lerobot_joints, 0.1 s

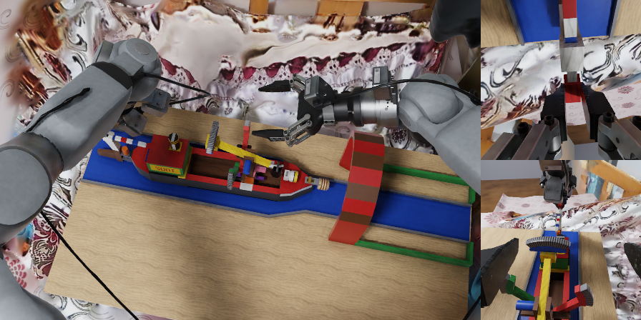R joints 30 53 -81 68 85 7 -51, 600 42 387, 10 94 -31, 99 -11 -1, 91. L joints -48 -65 113 -64 -20 21 69, 617 380 256, 8 48 -88, -98 17 1, 14. Camera 106 59 1290, 40 1 -92, 3 -100 0
{"right_j1.pos": 30.0, "right_j2.pos": 53.3, "right_j3.pos": -80.8, "right_j4.pos": 68.4, "right_j5.pos": 85.4, "right_j6.pos": 7.2, "right_j7.pos": -51.1, "right_grip.pos": 90, "left_j1.pos": -48.4, "left_j2.pos": -65.5, "left_j3.pos": 112.9, "left_j4.pos": -64.3, "left_j5.pos": -19.7, "left_j6.pos": 20.7, "left_j7.pos": 68.8, "left_grip.pos": 14}

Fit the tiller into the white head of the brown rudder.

{"right_j1.pos": 30.0, "right_j2.pos": 53.3, "right_j3.pos": -80.8, "right_j4.pos": 68.4, "right_j5.pos": 85.4, "right_j6.pos": 7.2, "right_j7.pos": -51.1, "right_grip.pos": 91, "left_j1.pos": -49.1, "left_j2.pos": -67.0, "left_j3.pos": 114.9, "left_j4.pos": -64.6, "left_j5.pos": -22.4, "left_j6.pos": 21.2, "left_j7.pos": 67.8, "left_grip.pos": 0}
